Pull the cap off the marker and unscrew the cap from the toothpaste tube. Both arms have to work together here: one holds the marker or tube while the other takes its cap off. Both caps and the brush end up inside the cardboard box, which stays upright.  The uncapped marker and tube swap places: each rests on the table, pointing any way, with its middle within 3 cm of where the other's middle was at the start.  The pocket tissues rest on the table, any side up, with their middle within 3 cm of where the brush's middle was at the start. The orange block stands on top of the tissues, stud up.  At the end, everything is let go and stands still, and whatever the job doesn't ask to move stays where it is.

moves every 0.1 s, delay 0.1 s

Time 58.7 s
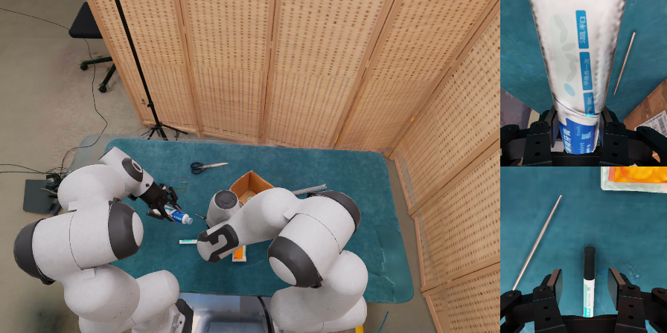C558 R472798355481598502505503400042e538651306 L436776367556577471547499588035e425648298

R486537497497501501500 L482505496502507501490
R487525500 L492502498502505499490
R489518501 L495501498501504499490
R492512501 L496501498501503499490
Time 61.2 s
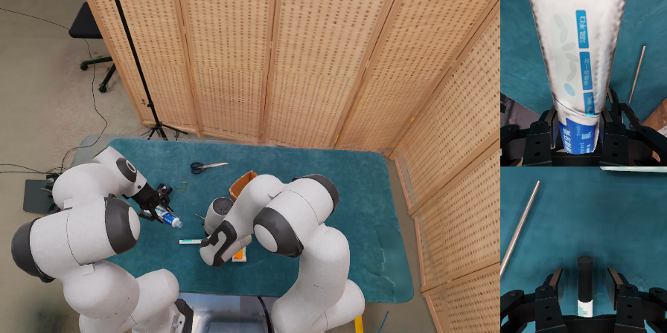C558 R468811354479598499504500400035e532659321 L429778366553579468555496583035e424648300

R501499500500500500469
R501499500500500500478
R501499500500500500485
R501499500500500500485
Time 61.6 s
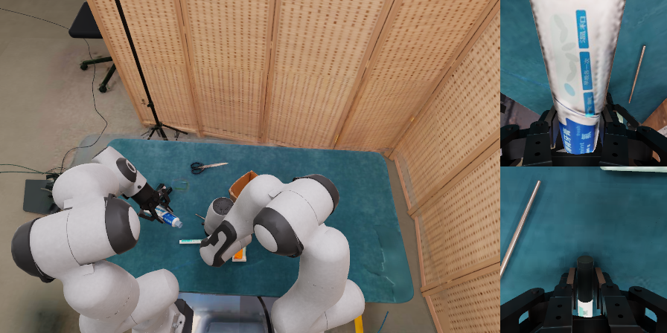C558 R468811354479598499504500400015e532659320 L429778366553579468555496583035e424648300

R501499500500500500485
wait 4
R501487498
R501474499
R511452503499504497490
R523435508499508494490
R539425515499511491490 L512502494500501501490
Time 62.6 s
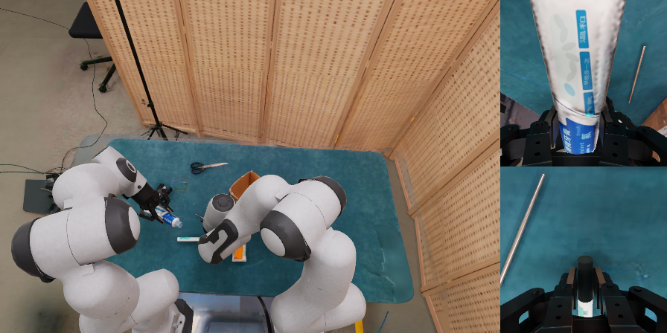C558 R468804355478598498501498400015e536656315 L429778366553579468555496584035e424648300

R550422519500513488490 L524505488501503502490
R559424521501515487490 L545513476502508504490
R560426522501516487490 L562521466504512506490
R559431522501516489490 L568529462505514508490
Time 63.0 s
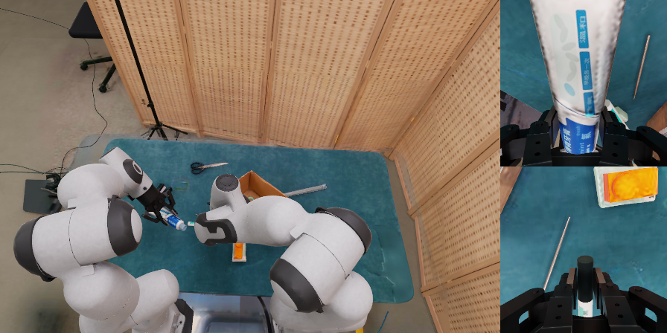C558 R481784362489599499487497401015e540648290 L436779363551578465559498580035e426648300

R556435523500516491490 L566534461506516508490
R545447519500512494490 L550538467505513508490
R535458516499509496490 L537540474505511506490
R519474509499505498490 L521540483504507505490
